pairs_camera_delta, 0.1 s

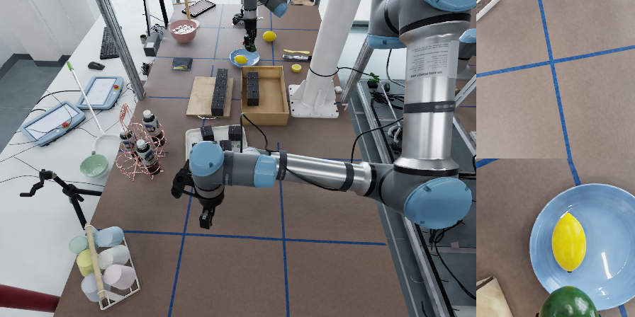R 77 -683 1537, 5 63 77, 42 -72 56, 51. L -80 167 802, -4 54 84, 24 -81 54, 88. Camera 1008, 0 -57 -82

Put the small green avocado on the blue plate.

R: position x=-19 y=-54 z=+81 rotation rx=+4.1 ry=-2.0 rz=+1.9 grip=-40
